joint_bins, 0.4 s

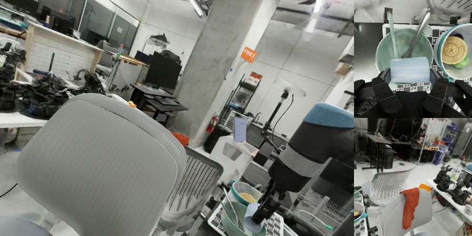R joints -178 -118 148 -121 -100 2, 235 101 286, 1 -17 -99, 0 -99 17, 65. Camera 305 605 520, 46 -85 -24, -75 -52 41

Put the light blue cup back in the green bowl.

128 136 134 115 128 128 74
